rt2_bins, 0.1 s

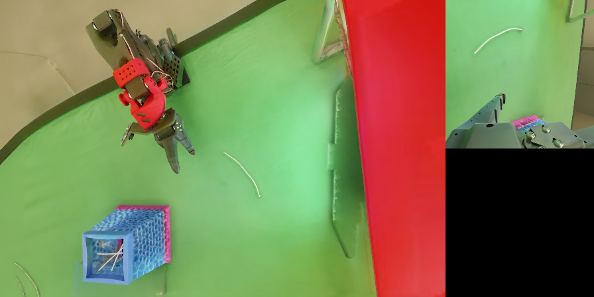R 182 13 95, 79 7 -61, 61 -3 79, 94. Camera 252 202 687, -9 -21 -97, 39 89 -23

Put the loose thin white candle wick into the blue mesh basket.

0 135 134 128 112 134 146 112
